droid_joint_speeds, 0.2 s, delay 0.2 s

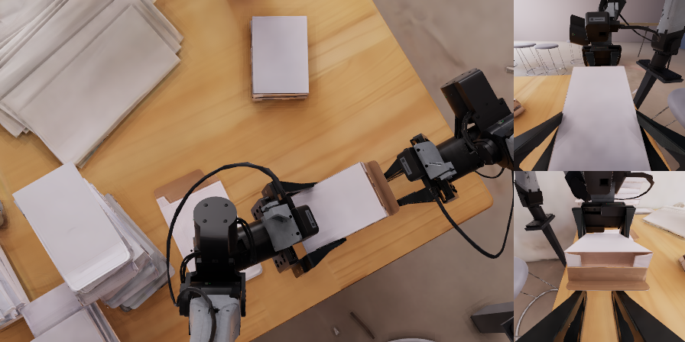R joints 0 104 44 -16 -68 -74, 290 -153 71, 9 93 -36, 99 -10 -2, 36. L joints -32 123 59 33 62 27, 311 -56 80, -12 -97 -23, -99 12 2, 87. Camera 206 120 1264, 17 -11 -98, -52 -86 0

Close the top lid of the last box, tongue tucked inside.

[-0.03, -0.11, 0.10, -0.32, 0.13, -0.10, 0.64, 0.00, 0.00, 0.00, 0.01, 0.00, 0.00, 0.15]
